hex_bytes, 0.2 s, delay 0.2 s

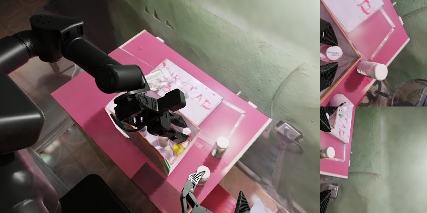R 156 634 165, 47 27 84, 87 4 -50, 95. L 76 767 350, 64 76 7, 10 0 -99, 31. Camera 876, -1 86 51, 100 1 0

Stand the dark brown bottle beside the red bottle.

80080080080080080000084A7E76F86BB7D79DDAC8
